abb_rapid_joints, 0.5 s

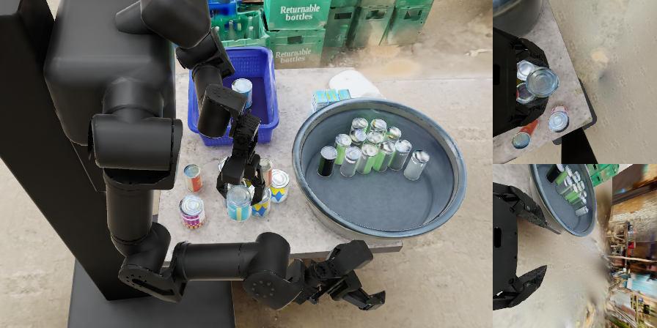R joints 7 -6 -17 -116 11 45 41, 488 -321 206, 79 23 -57, 28 -96 -1, 95. L joints -26 26 -82 -122 -49 62 -80, 186 -41 125, -12 -25 -96, -91 41 1, 72. Camera 136 -694 1222, 6 58 -81, 99 -11 0
T_ROB_R: MoveAbsJ [7.4,-6.4,-17.1,-116.0,11.0,45.3,40.6], vmax, fine, tool0;
T_ROB_R: g_MoveTo 94.6;
T_ROB_L: MoveAbsJ [-25.5,25.7,-82.0,-122.3,-48.8,62.2,-79.7], vmax, fine, tool0;
T_ROB_L: g_MoveTo 72.0;

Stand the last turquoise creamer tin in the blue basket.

T_ROB_L: MoveAbsJ [-43.0,28.4,-93.0,-142.1,-62.4,82.7,-103.5], vmax, fine, tool0;
T_ROB_L: g_MoveTo 60.1;
